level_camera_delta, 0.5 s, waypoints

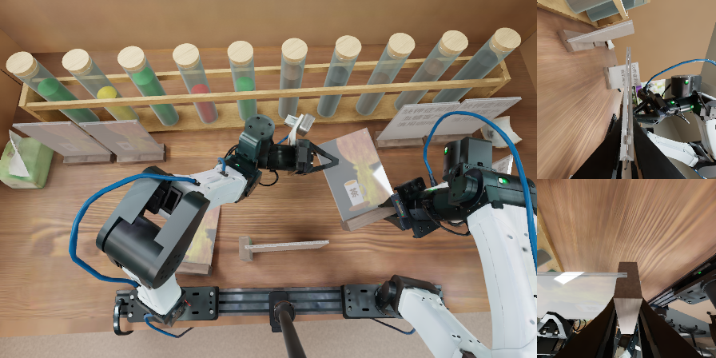R 254 624 130, -34 93 12, 35 24 -91, 23. L 139 608 236, 99 12 -4, 11 -97 -21, 6. Camera 786, 0 95 31, 100 0 0

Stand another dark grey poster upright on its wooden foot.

R460473522571503527477 L479390489577506521494
